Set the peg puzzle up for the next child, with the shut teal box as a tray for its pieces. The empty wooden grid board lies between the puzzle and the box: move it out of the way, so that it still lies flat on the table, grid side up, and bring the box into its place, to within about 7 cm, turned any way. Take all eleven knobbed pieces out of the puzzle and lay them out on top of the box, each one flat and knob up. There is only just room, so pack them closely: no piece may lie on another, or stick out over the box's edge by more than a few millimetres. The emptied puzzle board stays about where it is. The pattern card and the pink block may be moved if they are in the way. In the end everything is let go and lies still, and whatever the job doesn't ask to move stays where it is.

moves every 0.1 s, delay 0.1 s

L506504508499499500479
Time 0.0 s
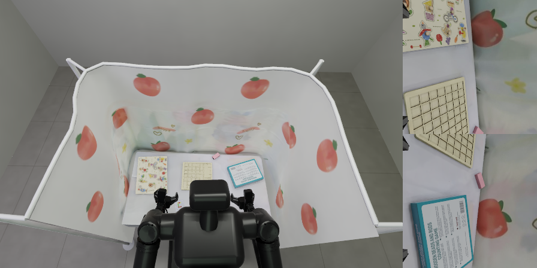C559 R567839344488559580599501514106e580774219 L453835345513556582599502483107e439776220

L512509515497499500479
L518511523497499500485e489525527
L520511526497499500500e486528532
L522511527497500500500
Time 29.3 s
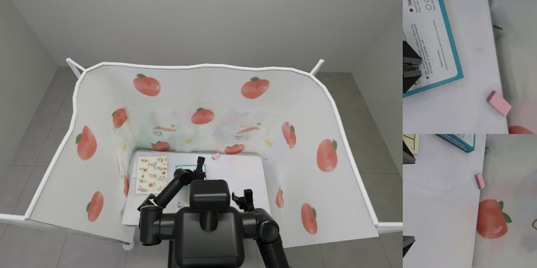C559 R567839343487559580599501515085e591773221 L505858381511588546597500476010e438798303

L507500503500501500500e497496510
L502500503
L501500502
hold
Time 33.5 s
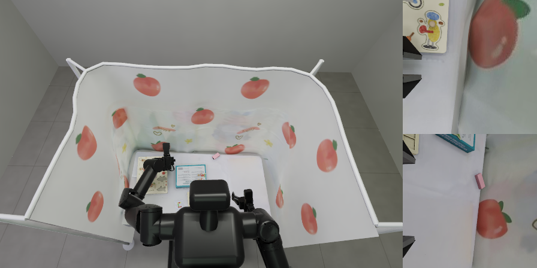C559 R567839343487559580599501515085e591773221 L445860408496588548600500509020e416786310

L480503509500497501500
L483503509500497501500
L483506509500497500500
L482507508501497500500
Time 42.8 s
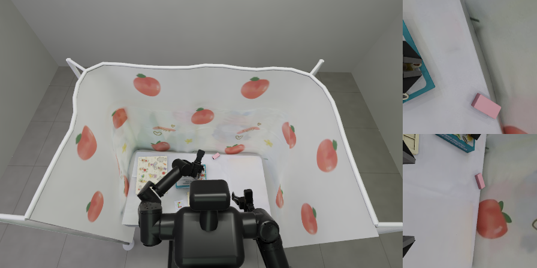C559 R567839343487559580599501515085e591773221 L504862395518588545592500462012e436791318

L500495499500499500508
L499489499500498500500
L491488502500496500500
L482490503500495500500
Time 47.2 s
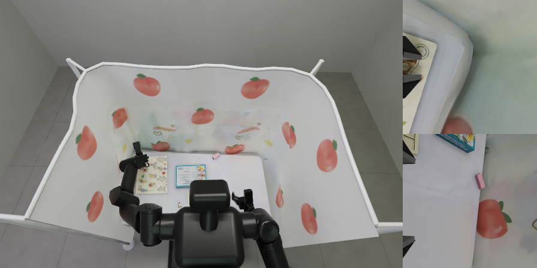C559 R567839343487559580599501515085e591773221 L398866412485588546595500531020e409779313

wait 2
L500503500
L500506500
L500507499
L500506500
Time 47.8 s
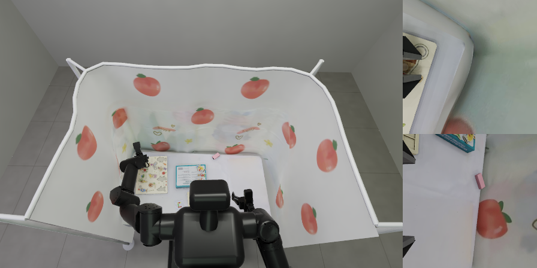C559 R567839343487559580599501515085e591773221 L397867412485587546595500531020e410779314

L500506500
L500507500499499499500
L500504500
hold
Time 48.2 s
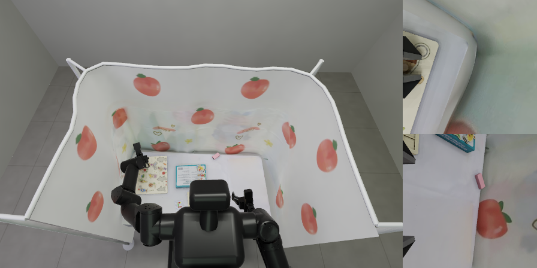C559 R567839343487559580599501515085e591773221 L397870412485588545595500532020e411780315

hold
hold
L500501499500500500487
L500502498500500500487
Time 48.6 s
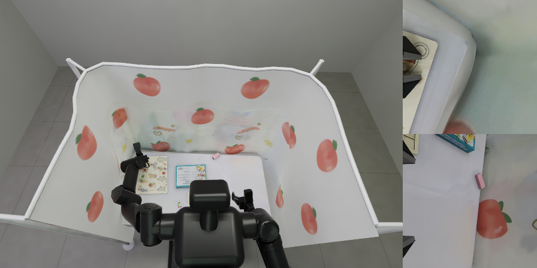C559 R567839343487559580599501515085e591773221 L397870412485588545595500532015e411780315

L500502498500500500493
L500501499
L500499499
L500498500
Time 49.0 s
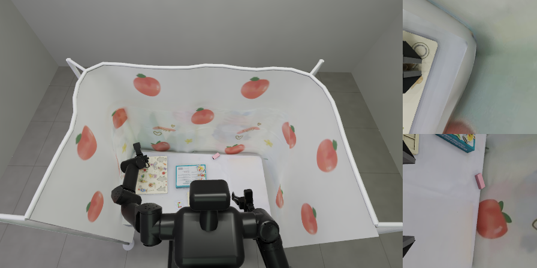C559 R567839343487559580599501515085e591773221 L398870412485588545595500532010e411779315

L500491500500502500500
L499483500500503500500
L504476497501504501500
L510474495501505501500
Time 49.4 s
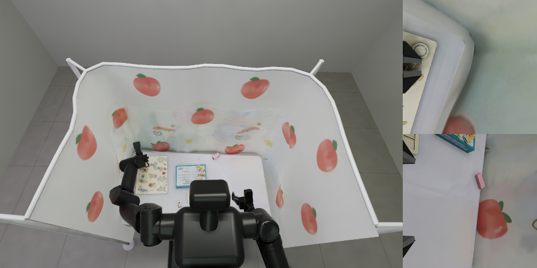C559 R567839343487559580599501515085e591773221 L399864412486588546596500528010e408779313

L519478490500507500500
L522482488500507500500
L527490486500507500500
L529495485500506500500
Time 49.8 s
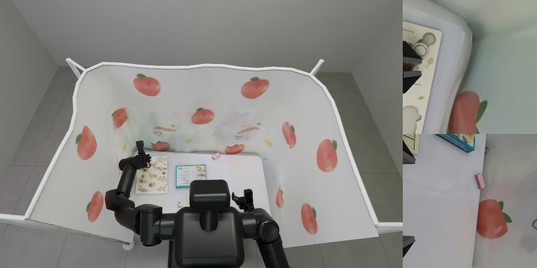C559 R567839343487559580599501515085e591773221 L408856408491588548598500519010e404779307

L530499485499506500500
L530500485499506500500
L531501485500506500500e504510488
L532502484500506500500e505510488
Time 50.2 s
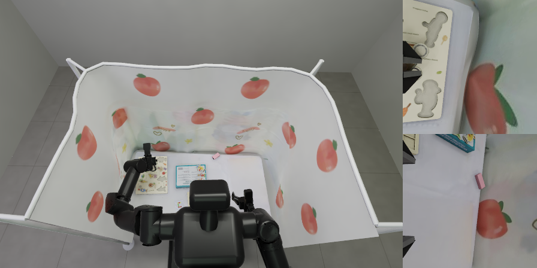C559 R567839343487559580599501515085e591773221 L421855403494588548599501510010e404781302

L533502484500506499500
L532500485500507499500
L532501484500507500500
L533502484499506500500
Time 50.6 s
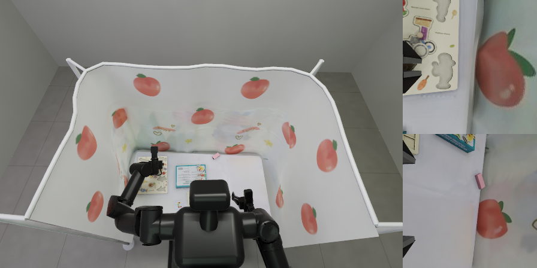C559 R567839343487559580599501515085e591773221 L433855397499587549600500502010e405784299

L534502484499506500500
L534501485500507499500
L533501485500507499500
L532501484500506500500
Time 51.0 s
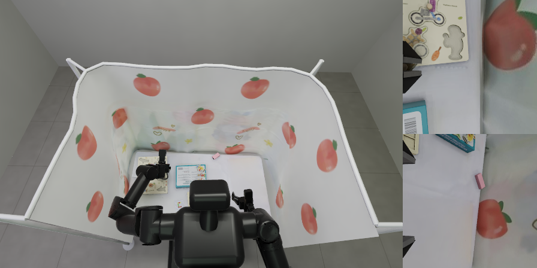C559 R567839343487559580599501515085e591773221 L446856391504588548600500493010e407786296

L533500485500506500500e511510495
L533501484499507500500e512510495
L533500485500506499500
L532500486500506500500
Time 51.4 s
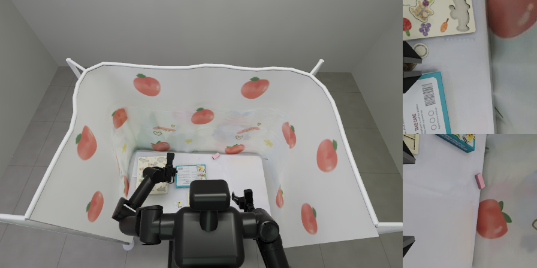C559 R567839343487559580599501515085e591773221 L459855385507588548599500484010e411789295

L533501485500506500500
L534500486500507500500
L533500485500507499500
L533499486500506499500
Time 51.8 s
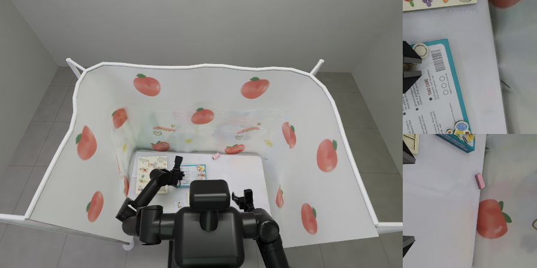C559 R567839343487559580599501515085e591773221 L472856379512588546597500475010e415792295

L532500486500505500500
L533501485500506500500
L531501486500506500500
L526501488500505500500e514507498
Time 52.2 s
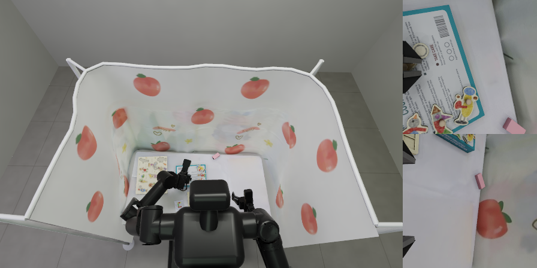C559 R567839343487559580599501515085e591773221 L485856374515588545595500468010e420795294

L521501492500504499500
L513501494
L509501495500502500500
L509502495
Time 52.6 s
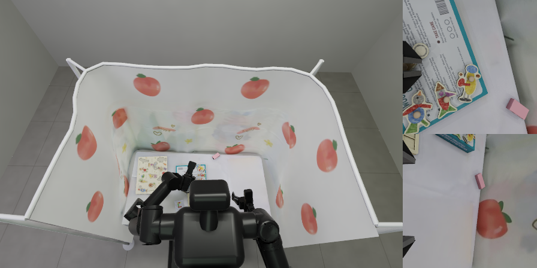C559 R567839343487559580599501515085e591773221 L491857371517588545593500465010e423796294

L511501495500503500500
L509501496
L507501498
L506501498500502500500
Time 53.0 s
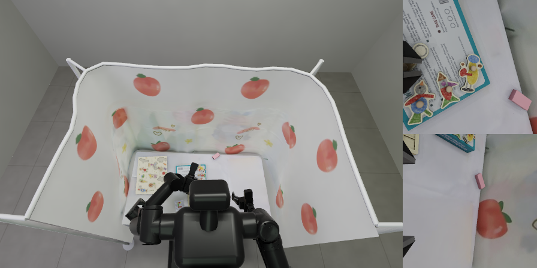C559 R567839343487559580599501515085e591773221 L494857370518588544592500462010e424797294

L506501498
L505501498
L504500498
L502500499
